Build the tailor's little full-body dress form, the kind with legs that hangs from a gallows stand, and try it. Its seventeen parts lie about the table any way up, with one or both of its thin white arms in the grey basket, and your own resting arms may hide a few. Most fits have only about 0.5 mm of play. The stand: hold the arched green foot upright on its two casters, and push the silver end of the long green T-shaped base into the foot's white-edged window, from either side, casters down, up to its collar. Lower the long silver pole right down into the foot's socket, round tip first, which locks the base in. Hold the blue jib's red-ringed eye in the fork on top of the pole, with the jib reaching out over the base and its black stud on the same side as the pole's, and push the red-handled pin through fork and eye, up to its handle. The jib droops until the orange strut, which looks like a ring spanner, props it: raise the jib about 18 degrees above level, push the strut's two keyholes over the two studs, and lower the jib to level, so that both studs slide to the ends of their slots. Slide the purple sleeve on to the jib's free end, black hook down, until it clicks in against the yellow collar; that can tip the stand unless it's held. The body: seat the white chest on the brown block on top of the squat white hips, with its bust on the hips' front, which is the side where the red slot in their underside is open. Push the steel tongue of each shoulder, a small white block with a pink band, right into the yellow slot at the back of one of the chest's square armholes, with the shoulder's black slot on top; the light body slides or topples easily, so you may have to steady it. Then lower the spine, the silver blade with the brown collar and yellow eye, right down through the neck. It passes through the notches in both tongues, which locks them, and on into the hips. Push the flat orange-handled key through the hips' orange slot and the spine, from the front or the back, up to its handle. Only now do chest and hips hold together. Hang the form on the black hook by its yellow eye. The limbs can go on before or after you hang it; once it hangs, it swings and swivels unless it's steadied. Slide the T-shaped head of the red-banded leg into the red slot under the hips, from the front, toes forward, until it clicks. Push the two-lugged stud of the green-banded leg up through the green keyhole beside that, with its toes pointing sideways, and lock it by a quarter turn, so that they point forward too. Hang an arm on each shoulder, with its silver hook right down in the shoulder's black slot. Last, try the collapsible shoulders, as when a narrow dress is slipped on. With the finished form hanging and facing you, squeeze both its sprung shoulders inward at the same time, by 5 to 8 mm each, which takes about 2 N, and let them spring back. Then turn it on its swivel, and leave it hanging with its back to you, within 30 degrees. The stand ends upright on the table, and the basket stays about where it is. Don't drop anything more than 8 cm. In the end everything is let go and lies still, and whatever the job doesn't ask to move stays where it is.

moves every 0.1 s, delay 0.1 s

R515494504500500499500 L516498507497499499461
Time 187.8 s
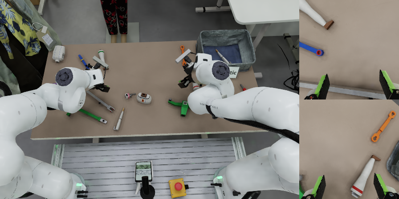C564 R548748404479585549574481565087e602638283 L437756400516587546587510451088e396640283

R529488508500501498500 L532495515493498499461
R547480510500502498500 L554493522489497498464
R553477508500501498500 L561492523488496498474
R559477505 L566493516488496499483
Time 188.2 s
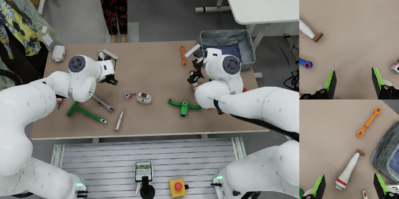C564 R565741409483585550575479563087e606639278 L456753407517592535589501454056e402641292

R559478502 L566493511487496500493
R557480496 L566494504487496501500
R556481493 L567494501488496501500
R547485490499499501500 L567495494488496502500
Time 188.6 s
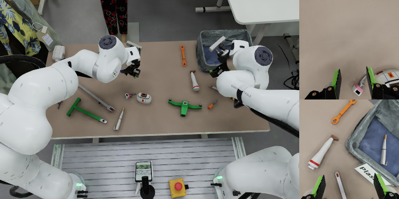C564 R591732409483585550575479563087e614641269 L485751409516597518591492460049e412646307

R540488490499498502500 L565495489488496503500
R528492492 L563495483488496504500
R521494493500499502500 L562496478488496505500
R508498496 L559496471488496506500
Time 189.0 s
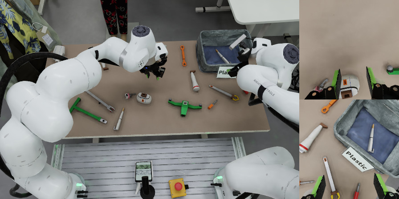C564 R604728406480585549574481564087e618644262 L513750402511599500594489467049e424655318

R502500498 L556496468489496507500
L551496462489496508500
L548497458489496508500
L538497460491497508500
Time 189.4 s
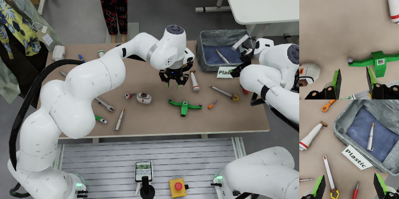C564 R605728406479585548574481564087e619644261 L536749385502599484596494474049e439667324

L529497464493497507500
L518497473495498505500
L513498480496498504500
L505499491498499502500
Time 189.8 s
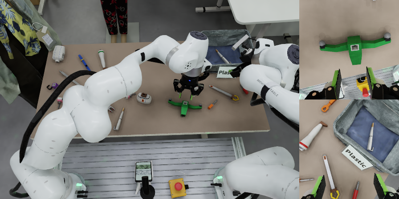C564 R605728406479585548574481564087e619644261 L546749372494597475597500478049e448677325

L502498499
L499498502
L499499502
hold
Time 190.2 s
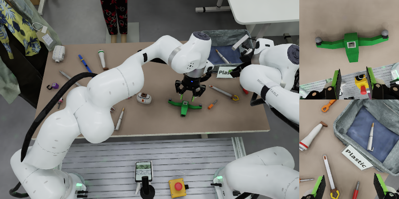C564 R604728406479585548574481564087e619644261 L547748372494597475597500478049e450679325

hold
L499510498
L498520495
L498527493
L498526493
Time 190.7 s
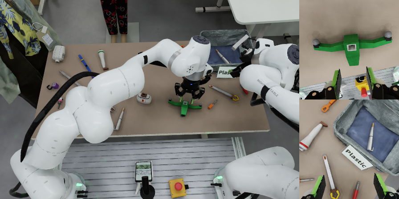C564 R604728406479585548574481564087e619644261 L546756370493597475597501477049e449678325

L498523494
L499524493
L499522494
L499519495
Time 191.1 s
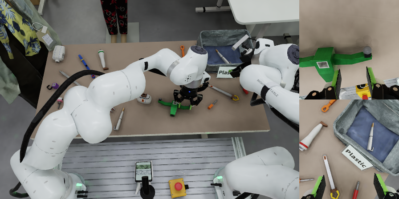C564 R604728406479585548574481564087e619644261 L546766367493597475597501477049e448676324

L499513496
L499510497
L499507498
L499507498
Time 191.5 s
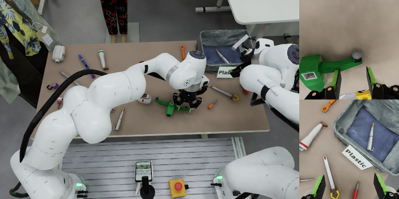C564 R604728406479585548574481564087e619644261 L546769366494597475597500477049e448676324

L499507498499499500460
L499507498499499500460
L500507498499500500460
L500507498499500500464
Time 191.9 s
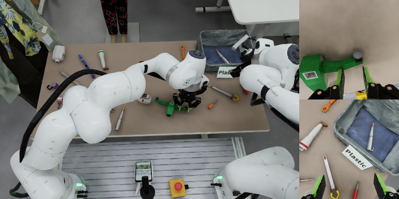C564 R604728406479585548574481564087e619644261 L545768366494597475597500478032e448676324

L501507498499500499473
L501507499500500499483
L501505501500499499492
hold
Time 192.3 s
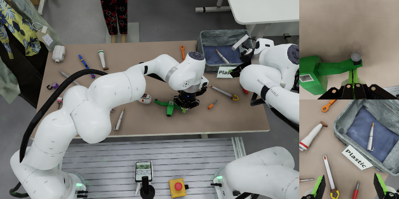C564 R604728406479585548574481564087e619644261 L545771366494597475597500478000e448676324

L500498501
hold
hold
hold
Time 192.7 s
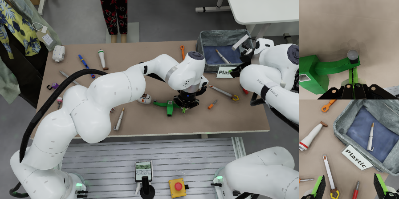C564 R604728406479585548574481564087e619644261 L545770366495597474598500478000e448676324

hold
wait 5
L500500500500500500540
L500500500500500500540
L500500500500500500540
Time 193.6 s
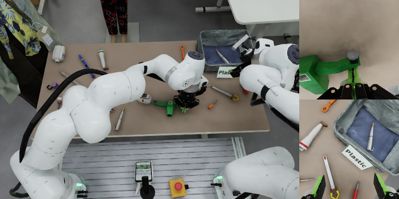C564 R604728406479585548574481564087e619644261 L545770366495597474598499478011e448676324

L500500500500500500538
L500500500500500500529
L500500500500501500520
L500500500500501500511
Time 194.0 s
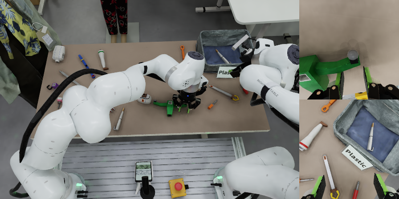C564 R604728406479585548574481564087e619644261 L545770366495597474598499478048e448676324

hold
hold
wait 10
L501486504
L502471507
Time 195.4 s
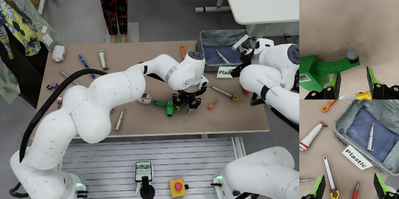C564 R604728406479585548574481564087e619644261 L545769366495597475597499477050e448676324

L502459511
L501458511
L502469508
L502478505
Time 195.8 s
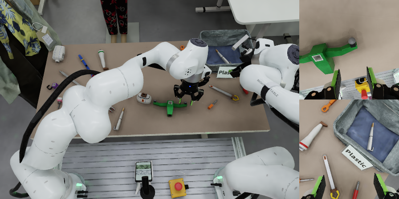C564 R604728406479585548574481564087e619644261 L546752371495597475597499477050e448676325

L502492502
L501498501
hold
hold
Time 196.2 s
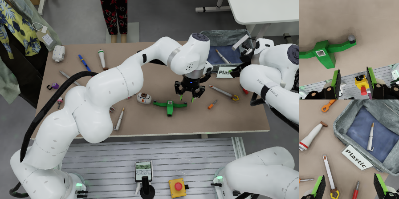C564 R604728406479585548574481564087e619644261 L546750371495597474597499477050e448678326

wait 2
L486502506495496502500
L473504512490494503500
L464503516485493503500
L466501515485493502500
